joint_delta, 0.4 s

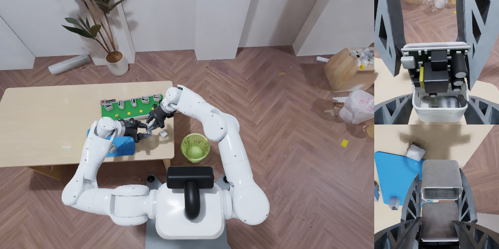R joints 12 -103 -51 -45 -81 3 -60, 430 223 217, -26 65 -71, -94 -35 3, 37. L joints 75 -28 -72 -91 -26 16 -68, 421 236 155, 24 -72 -65, -95 -31 0, 47. Camera -83 3 1227, 46 1 -89, 0 -100 -1

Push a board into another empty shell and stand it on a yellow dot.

R516516500455506498535493 L500501501500499500501494
